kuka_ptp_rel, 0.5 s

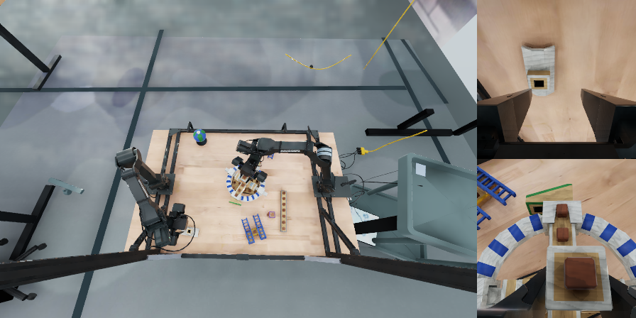R joints -13 117 95 -53 -36 -65, 4 -3 140, -53 35 -77, 55 84 0, 31. L joints -65 84 47 -43 -18 -58, -220 304 70, -3 -34 -94, 99 -11 1, 55. Camera -290 22 1046, 41 1 -91, 2 -100 0

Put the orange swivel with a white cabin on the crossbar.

R: PTP_REL {A1 -1.27, A2 -0.75, A3 -2.23, A4 0.63, A5 -1.20, A6 -2.27}
R: GRIP(0.0)
L: GRIP(54.8)
